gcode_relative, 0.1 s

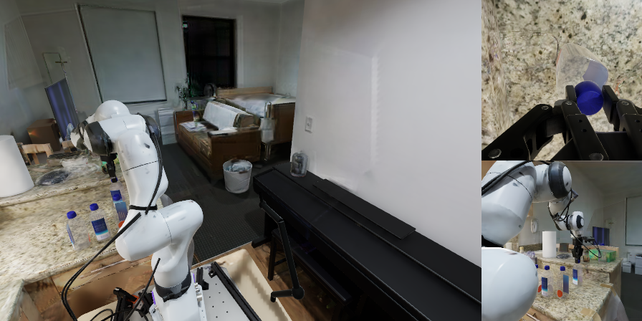R 672 147 175, -1 0 -100, -100 0 1, 32. Camera -576 45 757, 80 -43 -41, -47 -88 0

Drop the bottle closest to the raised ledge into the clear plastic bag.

G91 G1 X0.1 Y-0.2 Z4.3 A0.0 B0.2 C0.0 S0.1
